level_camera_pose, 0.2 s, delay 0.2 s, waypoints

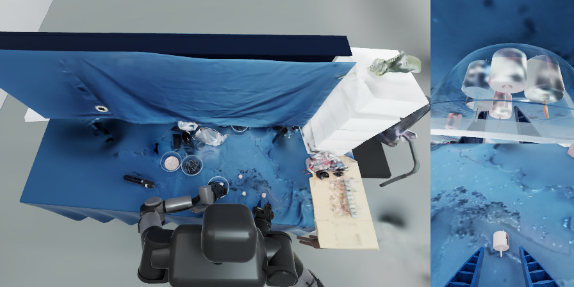R 297 1303 160, 26 50 82, 95 0 -31, 39. L 38 1332 272, 31 86 41, -89 11 44, 27. Camera 1363, 0 92 38, 100 0 0
R574826290526550582595500469039 L510833318531586541411511544027

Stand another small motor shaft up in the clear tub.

R574826290525550583596500471040 L510825318531586541411512543030
